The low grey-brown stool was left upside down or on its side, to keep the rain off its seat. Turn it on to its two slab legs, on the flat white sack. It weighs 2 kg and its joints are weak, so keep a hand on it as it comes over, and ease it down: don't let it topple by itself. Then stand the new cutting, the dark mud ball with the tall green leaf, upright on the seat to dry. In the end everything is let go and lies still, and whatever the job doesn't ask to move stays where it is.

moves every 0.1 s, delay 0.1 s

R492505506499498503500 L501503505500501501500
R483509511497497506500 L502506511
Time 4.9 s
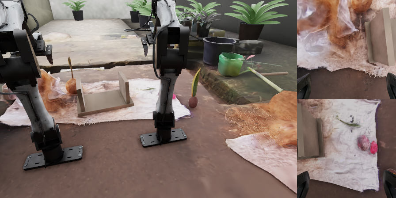C530 R508558461486588546596501527098 L382561427489590543596499528098

R467521520492494510500 L506513521501502501500
R453531527488492513500 L511519530501503501500
R442538528484492513489 L518525538500502498488
R438539526482493511489 L523527543500500495488
R437534525482496505479 L529528548498495491480
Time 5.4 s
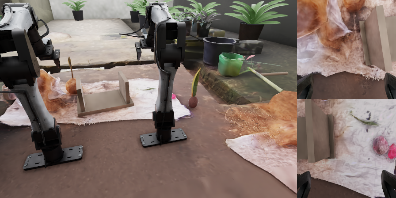C530 R495570468476592530593514533091 L387568435493591541598498522090

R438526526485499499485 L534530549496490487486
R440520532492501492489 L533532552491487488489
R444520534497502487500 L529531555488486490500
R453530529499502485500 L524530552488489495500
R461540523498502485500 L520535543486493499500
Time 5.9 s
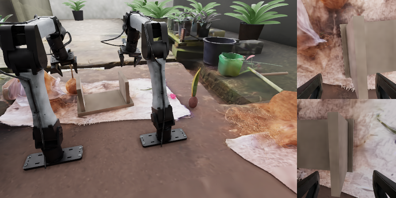C530 R469582481479597515592514537071 L401583455502596528595489529070

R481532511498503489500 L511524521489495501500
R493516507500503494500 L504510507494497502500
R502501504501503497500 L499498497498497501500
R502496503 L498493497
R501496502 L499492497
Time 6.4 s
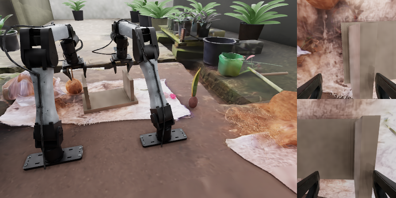C530 R461591485489599513593505536071 L405592464502598518594492534070

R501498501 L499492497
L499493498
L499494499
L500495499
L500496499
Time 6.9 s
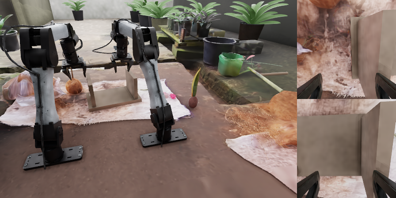C530 R461590485490599514593504535071 L405591463502599517593492535070

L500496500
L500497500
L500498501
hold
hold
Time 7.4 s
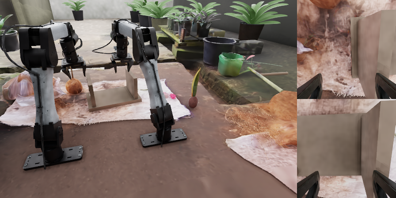C530 R461591485491599513593504535071 L405590463501598518593492535070

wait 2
R504498504501499500500 L504500504499499500500
R508497508501497499500 L508499506499498500500
R516495517502497499500 L517499514499497500500
R524495524503496498500 L526506519497497500500
R527509522499497496500 L528524520491498500500
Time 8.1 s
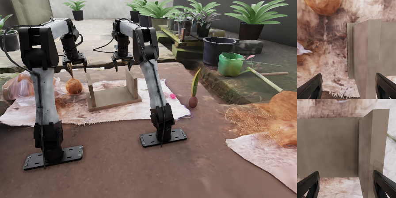C530 R463589489490598515593504536071 L407585466501597523593491536070

R526522517495498494500 L525541516486499500500
R517536508489497493500 L515555507482499501500
R510544502486497493500 L508560500480499501500
R505543499487497494500 L503558497480499501500
R503538497488498495500 L502552498483499501500
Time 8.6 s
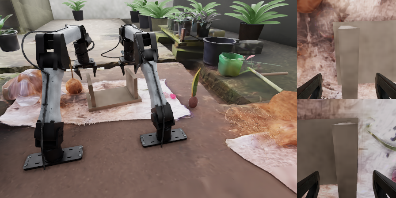C530 R471601495497600506593501536071 L415597472501599510593495537070

R503524498492498497500 L502540498487500501500
R502511499496498498460 L502527497491500501460
R503502498498499499460 L502517496493500501460
R502497498499499500460 L502513497494500501460
R503498498499499500468 L502515496494500501469
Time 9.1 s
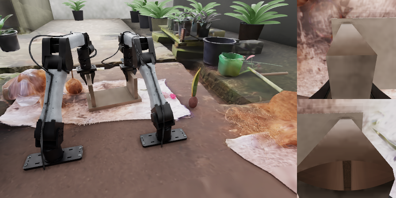C530 R471609495500600499593500536028 L415604473501600503592498538026

R503499497499499499477 L502518495493501501479
R502499497498499500481 L502518495494500500480
R502499497499500500481 L502517495494500500480
R502499497499500500481 L502517495494500500480
R502493497 L502511494495500501490
R502487496501500501490 L501504493496500502490
R502474496504500502490 L502491494499500502490
R502461496507500503490 L503478494502500503490
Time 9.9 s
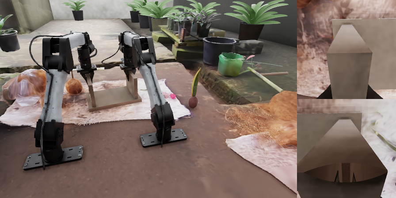C530 R471609496501600499593500537020 L415604473499600503593500538020

R502461496507500503490 L503478494502500502490
R502462496507500503490 L502479494502500502490
R502462496507500503490 L502480495503500502490
R501462496507500503490 L502480495503500502490
R501462496507500503490 L502480495503500502490
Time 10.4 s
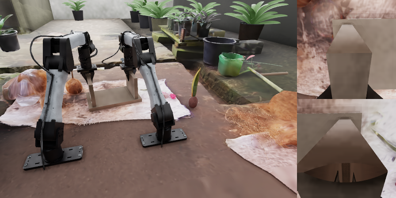C530 R472609496500600499593500538020 L415604473499600502592500538020

R501462496507500503490 L500480495503501502490
R500463496507501503490 L499481495503501502490
R500463497507501503490 L498482496503501502490
R500465498508501503490 L497483497503501502490
R498470499507501503490 L496486498503501502490
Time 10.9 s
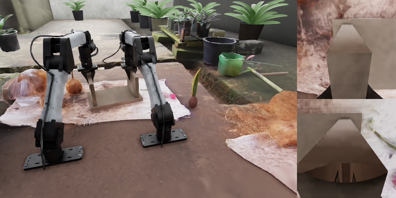C530 R473606495501600499593499538020 L417602473499600503592499538020

R496478500505500503490 L495493498
R494489501503500503490 L494502498
R493499502501499503490 L493509499497499503490
R493503502501499503490 L493512499496499503490
R493503502501499503490 L493512499496499503490
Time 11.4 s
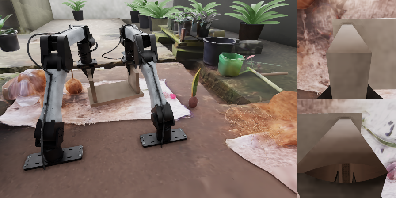C530 R474599495502600504593497537020 L418596472500600508593497537020

R493503502500499503490 L494512499496499503490
R494502502500500503490 L495512499496500502490
R495501502 L497511499496500502490
R495501501 L497511499496500502490
R495501501 L497511499496500502490
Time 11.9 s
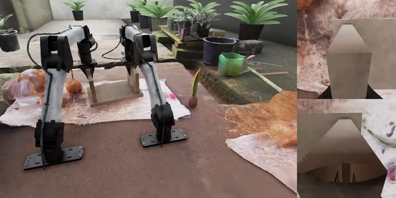C530 R474599495501600504593498537020 L417596473499600508593498537020

R496501500 L497511498497500501490
R496501500 L497510497497500501490
R496501500 L498509497497500501490
R496500500 L497508497497499501490
R496499500 L498507497497499501490
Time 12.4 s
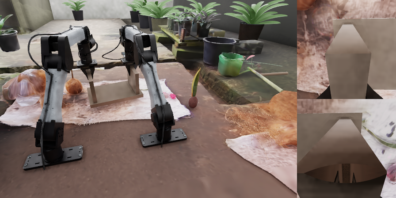C530 R474600495501600504593497537020 L417597473499600508593498537020

R496499500 L498506497497500501490
R496499500 L498506497
R496499500 L498504497
R496499500 L498502497
R497499500 L498501498
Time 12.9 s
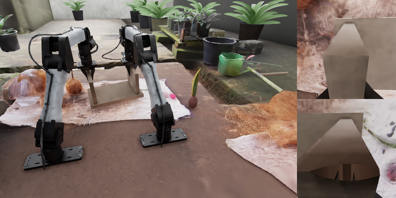C530 R474600495501600504593497537020 L417598473499600506593499537021

R497499500 L499500498
R497499500 L499500498
R494495507505499504490 L498495500503499502490
R491492514511499506490 L497489503506498504490
R491483515517498509490 L498476504514497507490
R493470516524498511490 L499459505521497509490
R499449513531499511490 L502442503529497510490
R504432512536500511490 L507428503534497510490
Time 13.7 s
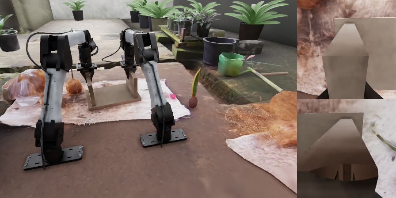C530 R471604494494600507592503538020 L415600471492599509592505539021

R506427514539500511490 L509426504537498510490
R506431517539501511490 L509431507538498510490
R504438521539500511490 L508440510537498509490
R502442525540501512490 L507446513537498509490
R500441529541501513490 L506446517538499510490
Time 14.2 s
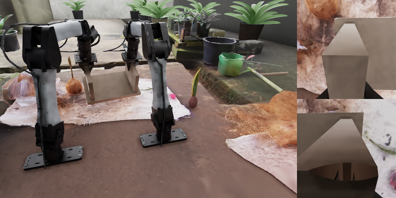C530 R474588489482593532591503540020 L418584464480592534591505541021

R498436533544501515490 L505442519540499511490
R495430536547501517490 L503438522543498512490
R492434538542501515490 L500441525538499510490
R490438539536501513490 L497445527532499508490
R488435539538501514490 L498443526534499508490
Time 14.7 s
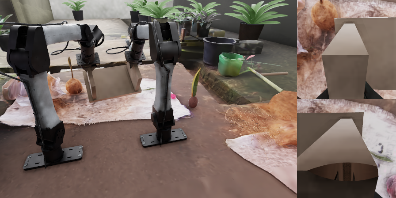C530 R477583487476583551591502541020 L422580461473581552591503542021

R490434535543501517490 L501444522538499510490
R492430530548501520490 L502441518542498512490
R492427530544501518490 L501438519538499510490
R489424535540501516490 L498435523534499507490
R485423538537501514490 L497434526530499505490
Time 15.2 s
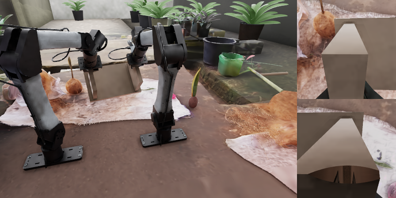C530 R478584486471573562591501541020 L424581460468570564591502542021

R484426537535501514490 L496437525528499505490
R485429534533501513490 L497440522526499504490
R486431532532501513490 L497442521525499503490
R487432531531501512490 L498442521524499503490
R487432531531501512490 L498443520524499503490
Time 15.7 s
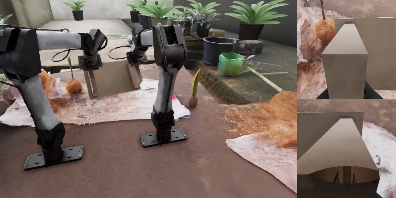C530 R478582488470570564591501542020 L423579461467567567590502543021

R487432531531501512490 L498443520524499503490
R487432531531501512490 L498443521524499503490
R487432531531501512490 L498442521524499503490
R487432531531501512490 L498443520524499503490
R486432531531501512490 L498443520524499503490
R500500500500500500490 L500500500500500500490
hold
R499497503 L500497502
R495487513507500503490 L497487509506500502490
R490477523514500505490 L493477515511499504490
R487472529517499506490 L492472518514499505490
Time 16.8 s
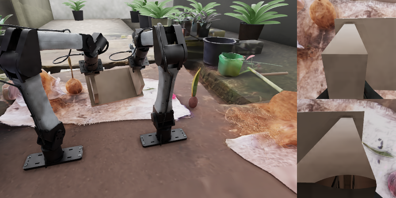C530 R481588481474580554591502541020 L426585456471576559591503542021

R485475533517499506490 L491472518514499505490
R483479535517499506490 L491472518514499505490
R481482538517499506490 L491471518514499505490
R479485541517499506490 L492471518514499506490
R478486544518500506490 L492469518515499506490
R480483543519500506490 L493468519515500505490
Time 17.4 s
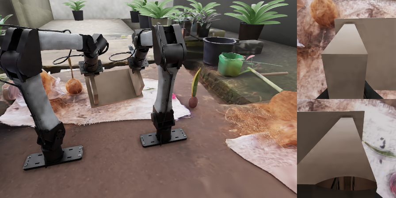C530 R480590482473581552591503542021 L425586455470576557590504543021

R484480541519501505490 L496468518515500504490
R488479539519502504490 L499469518515501502490
R489479538518502504490 L501471516514501502490
R490480537518502503490 L501473514513500501490
R490480536518501502490 L501476513512499499490
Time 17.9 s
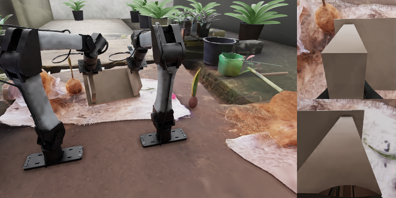C530 R478591483470579553591506542020 L423584457466573560591508542021

R491481535518501502490 L502478511511499498490
R492481533517501501490 L503481510510499497490
R495481531517501500490 L505483509509499495490
R498481529516502500490 L507485508508500494490
R500482526515502499490 L508487506507500493490
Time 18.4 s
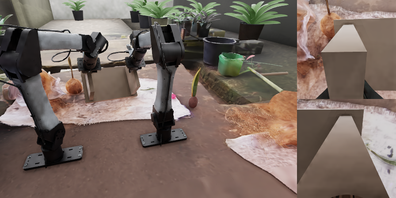C530 R475590486468577555590508543020 L421582458462568562590511543021

R501483523514502499490 L509489505506501493490
R502485521513502499490 L509491504505501492490
R501487519511502499490 L508492503504501493490
R501489517510501499490 L507493501503501493490
R502491515509502499490 L507494500502501494490
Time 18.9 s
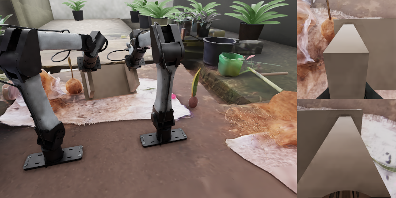C530 R474588488467574559590506543020 L421580460461566564589508545020

R503493513507502499490 L507496500501502495490
R503494512506502499490 L507496500501502496490
R503494511506502499490 L507496500501502496490
R503494511506502499490 L506496500501502497490
R502494511505503500490 L506495500501502497490
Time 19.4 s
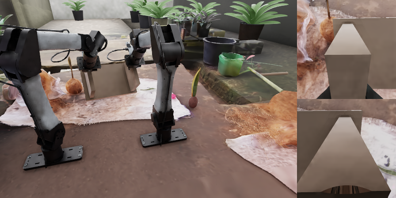C530 R474587489466573560589505544020 L421580460463567564589506545020

R502494510505503500490 L505495501
R502494510505503500490 L505495501
R501494510505503501490 L504495501
R501494510505503501490 L504495501
R501494510505503501490 L504495501
R501494510505503501490 L504495501
R501494510505503501490 L504495501
R501494510505503501490 L504495501
R500488513509503503490 L504490504506501501490
R499483517514503505490 L503486507510500502490
R499475519520503507490 L504480509517500503490
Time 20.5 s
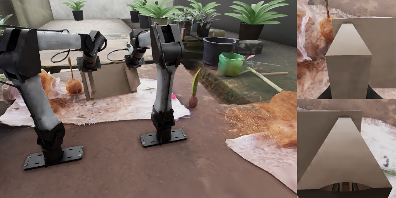C530 R474587489467572561589503545020 L421580460464567565589505545020

R500468518526503509490 L505475509523500505490
R502465513528503510490 L507475505525501505490
R504462509529504510490 L509473502526501505490
R504461509529504510490 L509474502526501505490
R504461509529503510490 L509476502526501504490
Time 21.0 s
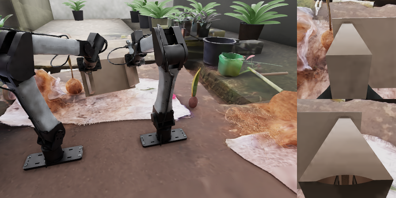C530 R473582491462556573589501546020 L421577460459552575589502546020

R505464509527503509490 L510479502524502504490
R506467508526503509490 L510481503523502503490
R506470507524503509490 L511484503521502503490
R507472506523503509490 L512486503520502503490
R507473505523503509490 L512487502519502503490
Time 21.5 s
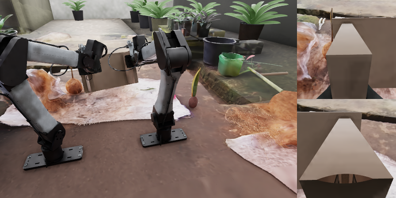C530 R473580491458539582589499546020 L421576459456535583588500547020

R508473504522503509490 L512487502519503502490
R509473503522503509490 L513487501518503502490
R509473503521503508490 L513487501518503502490
R509473503521503508490 L513488501518503501490
R509474503521503508490 L512490501518503501490
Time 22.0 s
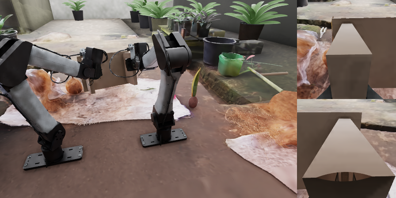C530 R473581491457526586589499545020 L421577459454522586588501547020

R510477503520503507490 L512492501517503501490
R510480503518503507490 L512496502516503500490
R511484503517503506490 L513499503515504500490
R512486502516503506490 L513502503514504499490
R513487501516503506490 L513504502514504498490
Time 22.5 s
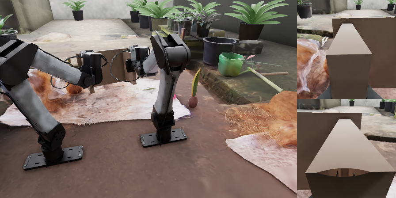C530 R473579491455513588589498546021 L421577458453510588588501547020

R512486500516503505490 L512505501514504498490
R511491500514503505490 L511511501512504497490
R510497500513503504490 L510517501511505496490
R510503500511502503490 L510522501509505496490
R510506499510502503490 L510525501508505495490
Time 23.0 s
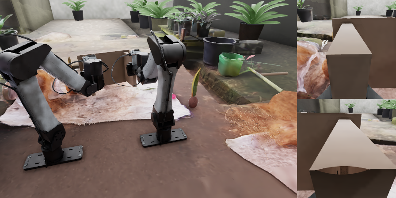C530 R473584491455506589589498545021 L422581459452504588588501548020

R510505499510502503490 L510524500508505495490
R510504498510502503490 L509524499508505495490
R509505497509502502490 L508525498507505495490
R509506496508502502490 L507527496506504496490
R509504493508502502490 L507524493506504496490
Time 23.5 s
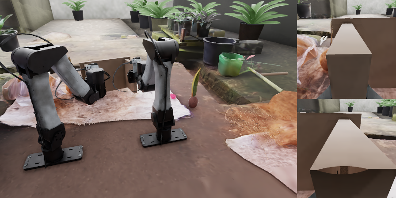C530 R474595492456507589590499544021 L423591460453504588588502547020

R510502491509502502490 L507521490506503496490
R510502489507502502508 L508519488505503497509
R511504489505502501500 L508518488503504497500
R511509488503502500500 L508520488502504498500
R510513488 L507523490500505499500
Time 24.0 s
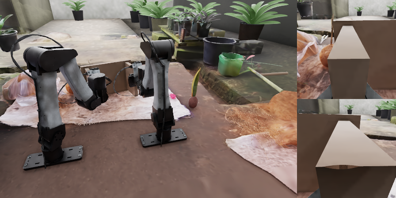C530 R475598491456503590590496544022 L424595458451502587587500549020

R510515488498501502500 L507526491499506499500
R510517488497501502500 L507528492498507500500
R510519488495501501500 L507529492497507500500
R511522488495501501500 L507530491496507500500
R511524488494501501500 L507532491496507500500
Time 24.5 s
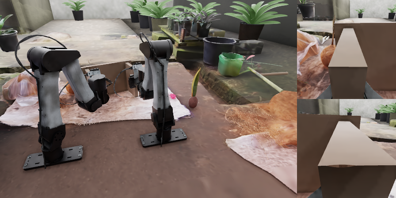C530 R475599490456501590590495544022 L424595457450500586586499550020

R511525487493501500500 L507532491495508500500
R510524488493501500500 L507532492495508500500
R510524489492501500500 L507532492495508500500
R510524489492501500500 L507532492495508500500
R510524489492501500500 L506531493495508500500
R510524489492501500500 L506532492495508500500
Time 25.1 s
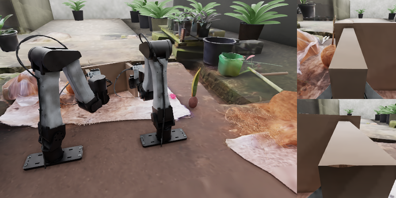C530 R476599490457499590590495543022 L425595456450500586586499550021

R509524489492501500500 L506531493495508500500
R508522492492501499500 L505530495494507501500
R506521495492500499500 L504528497493506502500
R505520498492500499500 L503527499492504503500
R504518499492500498500 L502525500491504504500
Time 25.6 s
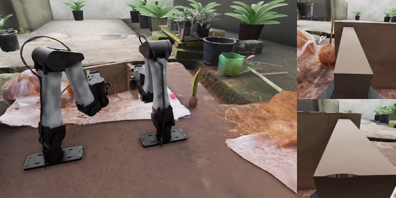C530 R477600487457498590590496543021 L426597454453498588588494547021

R503518500492501498500 L501524502491503505500
R503517501492501498500 L501524502491502505500
R503517501492501498500 L501523502491502505500
R503517501492501498500 L501523503490502506500
R502517501492501498500 L501523503490502506500
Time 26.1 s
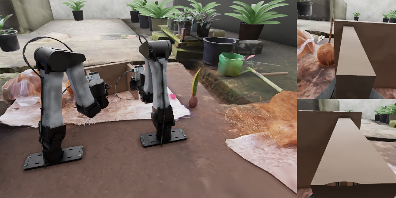C530 R477601487456499590590497544021 L426597454454497589589492546022

R502517501492501498500 L501523503490502506500
R503511499492501498540 L502515500490502506540
R504505497492501498540 L503507498489502506540
R501506488490498499528 L500510490485499510526
R492509479488493499506 L494516482481494513505
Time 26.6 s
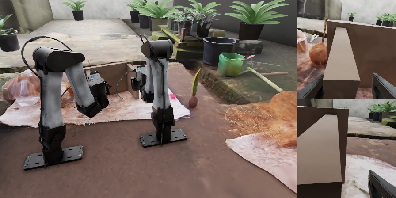C530 R482601487463501593593494537061 L430595454460497592591485539062

R492513476484492499500 L492526479476493516500
R490516477481491498500 L488533478472492518500
R488515479480491498500 L485531479472492517500
R487516480479491498500 L484528481472492517500
R487518481478491497500 L482525484472492516500
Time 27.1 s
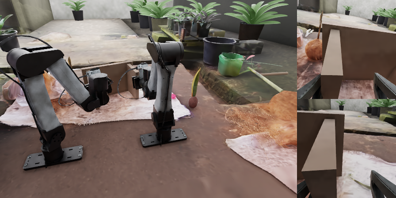C530 R486597482466509593593493535065 L434592449465505593592482536065

R486519482477491497500 L481524484472492516500
R485518485475491496500 L481522484471494516500
R484516486474491496500 L480522483469495515500
R484514484471491495500 L480521483466497514500
R485513482469492495500 L479520483465498512500
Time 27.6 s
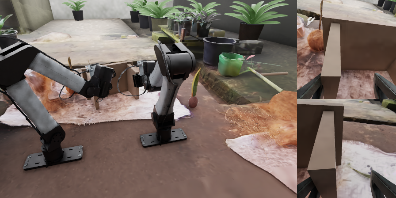C530 R488597479467526591593492536065 L435590448464523591590484540065

R486508482467492494500 L479516485463499509500
R486504482467493494500 L479511486462500507500
R485501483466494494500 L479508487462501505500
R485499483467494494500 L480506488463501503500
R485500484466495494500 L480508489463502503500
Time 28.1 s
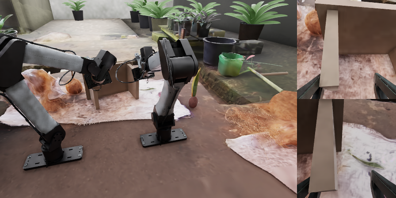C530 R488594479472555579592492538066 L436589448471553580590487542066

R484499483467495494500 L480508490463502503500
R485498483467496494500 L480508490464503502500
R485498483467497494500 L480508490464504501500
R485499482466498493500 L480509490464504500500
R486500482466498493500 L480510489463506500500
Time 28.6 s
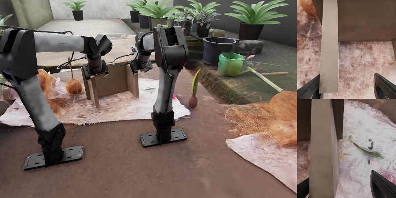C530 R486592483480580557591493541066 L434586452480579558588489546066

R486500482466499493500 L479510491464506499500
R486500482467500493500 L478510492464507499500
R485501485467500493500 L477511495465507498500
R484502487468501493500 L476513497466508498500
R481507495473501495500 L475518502471508499500
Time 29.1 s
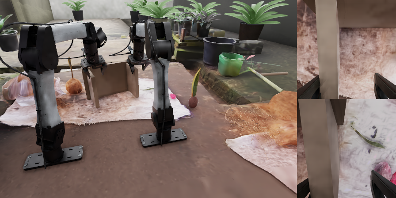C530 R484591488493596528589494544066 L431586458492595530587492549066

R479511500479501497500 L474522505476507501500
R479512501483502499500 L475524504480507502500
R480510499487502500500 L477522501483507503500
R484505491489503501460 L481517493485507504460
R487501485491503501460 L483513487487507505460
